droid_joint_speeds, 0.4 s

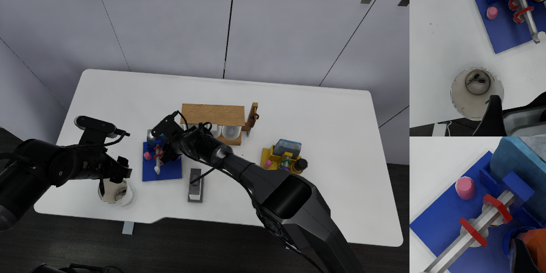R joints 49 149 -114 6 29 -11, 390 157 114, 28 43 -86, 81 -58 -2, 35. L joints -10 68 -44 2 49 -2, 255 257 290, 31 -6 -95, -18 -98 0, 56. Camera 83 24 858, 42 4 -91, 9 -100 0

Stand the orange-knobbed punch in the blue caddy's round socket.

[0.00, 0.06, -0.02, 0.01, -0.03, -0.01, 1.00, 0.00, 0.00, 0.00, 0.00, 0.00, 0.00, 0.44]
